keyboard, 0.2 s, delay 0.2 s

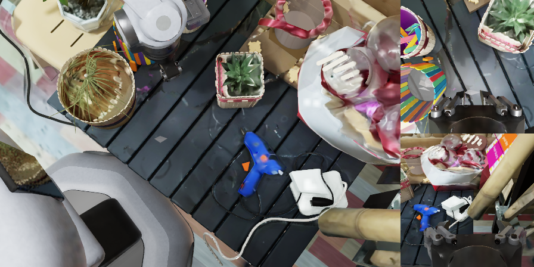R 182 917 -94, 47 62 63, 81 0 -59, 90. L -70 995 324, 0 100 1, 47 0 -88, 29. Camera 1115, 0 98 19, 100 0 0

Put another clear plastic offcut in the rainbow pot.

L> a21 f3 w38 q6 x7
